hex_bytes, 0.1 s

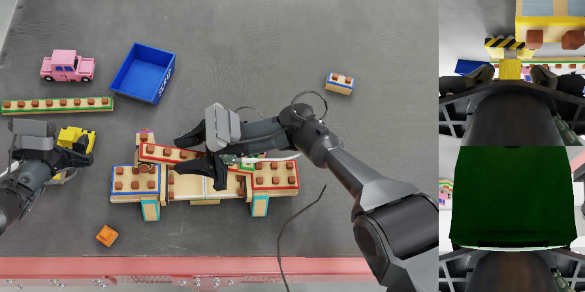R -46 694 344, -91 41 -5, 5 -2 -100, 31. L -300 785 423, 11 55 83, -99 4 11, 54. Camera 840, 3 88 47, 100 -3 0

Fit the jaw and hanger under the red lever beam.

7FD7FB7FF80D8007FBFFF8008008007FA8048155E1
